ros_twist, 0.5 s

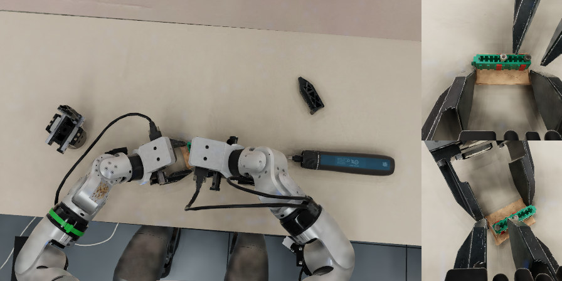R 268 33 33, 0 72 -70, 100 -1 -1, 18. L 278 58 9, 36 -77 -53, -90 -43 2, 49. Camera 127 -15 1010, 19 3 -98, 15 -99 0

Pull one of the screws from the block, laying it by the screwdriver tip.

right_twist: {linear: {x: 0.000, y: 0.000, z: -0.001}, angular: {x: 0.00, y: 0.01, z: 0.01}}
right_gripper: {position: 0.007}
left_twist: {linear: {x: 0.000, y: 0.000, z: 0.000}, angular: {x: 0.00, y: 0.00, z: 0.00}}
left_gripper: {position: 0.007}
